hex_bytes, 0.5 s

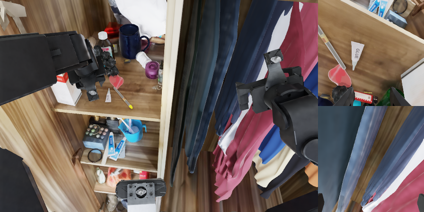R 262 374 427, -6 34 94, 94 -30 17, 99. L -192 494 521, 3 96 28, -94 12 -33, 38. Camera 983, 2 75 66, 100 -3 0

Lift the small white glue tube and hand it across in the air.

80080080080080080002C6776819CE75089BA589F0
